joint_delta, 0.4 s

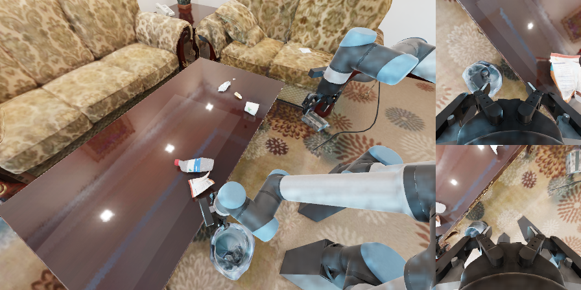R joints -205 -117 116 -89 -90 19, 330 -215 811, 0 0 -100, -69 -73 -1, 85. L joints -187 -73 127 -153 -88 -58, 509 297 536, 17 2 -98, 77 -62 12, 85. Camera 408 473 1297, 30 -52 -80, -86 -51 1

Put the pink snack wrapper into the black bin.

L458527372493442407501
